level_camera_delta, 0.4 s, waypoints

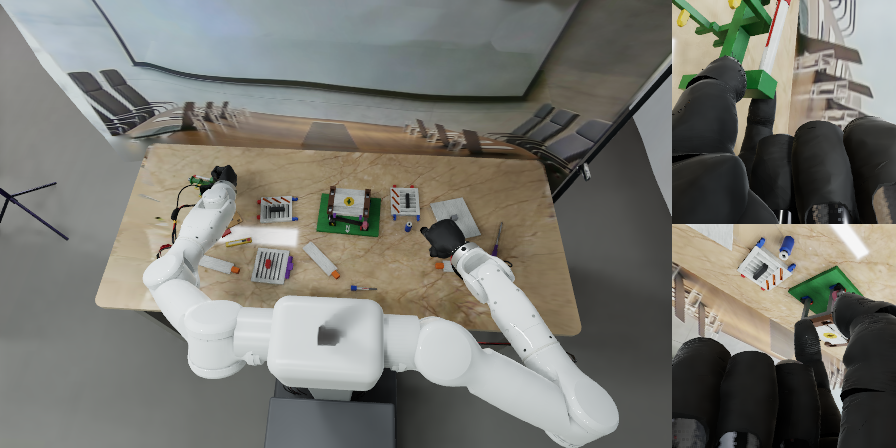R 262 1067 502, -44 89 11, 12 18 -98, 23, tips 9 -130 187, 11 -162 188, -3 -130 114, 11 -124 105, 25 -126 96. L -452 1211 815, -71 67 21, 29 0 96, 15, tips -9 145 197, -11 157 185, -25 138 99, -4 131 97, 12 130 94. Camera 1308, -1 88 47, 100 1 0

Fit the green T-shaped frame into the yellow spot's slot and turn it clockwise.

R500500500500500500503i500500500l500500500 L626486418513496460485t500500500i500500500
